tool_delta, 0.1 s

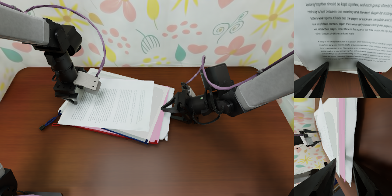R 72 495 296, -79 59 15, 58 80 -14, 36. L -246 494 368, -2 100 1, -9 1 -100, 63. Camera 520, 0 81 58, 100 0 0

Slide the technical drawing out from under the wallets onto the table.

R500493491508499498489 L501504510498500500499
